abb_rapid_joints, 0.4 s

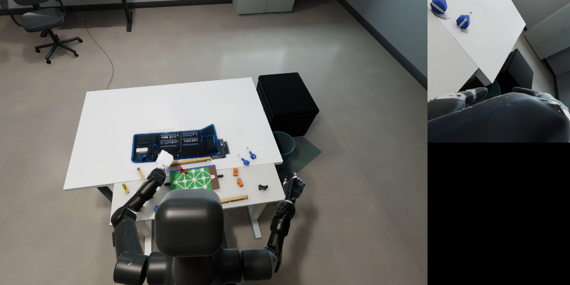R joints -8 -21 -27 2 -47 8 -1, 454 -494 135, 92 14 -37, 38 -55 74, 29, tips -33 87 168, -36 138 179, -33 94 115, -52 94 112, -70 99 108. L joints -43 30 -37 7 79 5 -38, 575 194 85, 39 22 -89, 84 -49 24, 37, tips 3 88 164, 5 147 178, 14 99 111, 32 102 111, 50 107 111. Camera -87 -48 1237, 57 -3 -82, -3 -100 2
T_ROB_R: MoveAbsJ [-8.4,-20.5,-27.0,2.4,-46.8,8.2,-1.2], vmax, fine, tool0;
T_ROB_R: g_MoveTo 28.9;
T_ROB_R: Set_thumb [-33.2,86.6,167.7];
T_ROB_R: Set_index [-36.1,138.5,178.7];
T_ROB_R: Set_middle [-33.2,93.8,115.3];
T_ROB_R: Set_ring [-51.8,94.4,112.5];
T_ROB_R: Set_little [-70.1,98.6,108.5];
T_ROB_L: MoveAbsJ [-43.0,29.6,-36.7,7.3,79.1,4.8,-37.9], vmax, fine, tool0;
T_ROB_L: g_MoveTo 37.2;
T_ROB_L: Set_thumb [3.3,87.9,164.5];
T_ROB_L: Set_index [5.4,146.8,178.2];
T_ROB_L: Set_middle [13.5,99.0,111.3];
T_ROB_L: Set_ring [32.1,102.4,110.9];
T_ROB_L: Set_little [49.6,107.0,110.5];

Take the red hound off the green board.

T_ROB_R: g_MoveTo 33.4;
T_ROB_R: Set_thumb [-33.1,87.4,167.5];
T_ROB_R: Set_index [-36.1,138.2,178.6];
T_ROB_L: MoveAbsJ [-50.5,18.1,-30.9,10.8,66.5,8.0,-60.0], vmax, fine, tool0;
T_ROB_L: g_MoveTo 42.2;
T_ROB_L: Set_thumb [3.3,88.3,164.4];
